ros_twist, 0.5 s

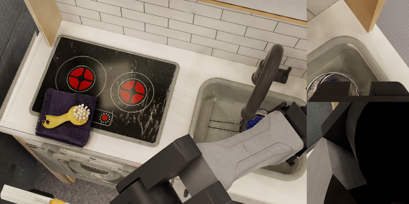R 372 -344 48, 34 -20 -92, -57 -82 -3, 4. Camera 84 -164 916, 34 10 -93, 27 -96 0

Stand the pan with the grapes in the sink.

twist: {linear: {x: 0.000, y: 0.001, z: -0.030}, angular: {x: 0.00, y: 0.00, z: 0.00}}
gripper: {position: 0.000}
